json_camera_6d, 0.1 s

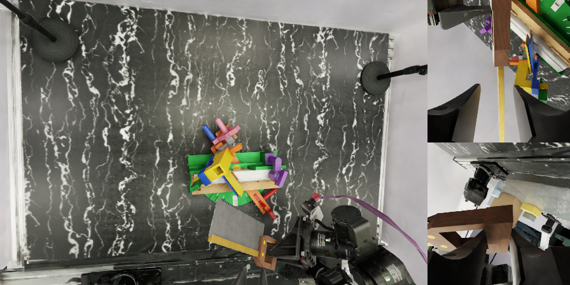R 155 276 612, -83 10 54, 47 63 62, 25. L 85 284 515, 40 -53 75, -83 13 54, 39. Camera 723, 18 6 -98
{"right": {"position": [0.155, 0.276, 0.612], "rotation": [0.284, -0.770, 0.572, 0.472, 0.631, 0.616], "gripper": 0.025}, "left": {"position": [0.085, 0.284, 0.515], "rotation": [0.387, 0.838, 0.384, -0.829, 0.134, 0.543], "gripper": 0.039}}

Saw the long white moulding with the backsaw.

{"right": {"position": [0.156, 0.277, 0.614], "rotation": [0.295, -0.759, 0.580, 0.474, 0.644, 0.601], "gripper": 0.000}, "left": {"position": [0.090, 0.280, 0.522], "rotation": [0.370, 0.837, 0.403, -0.831, 0.104, 0.547], "gripper": 0.040}}
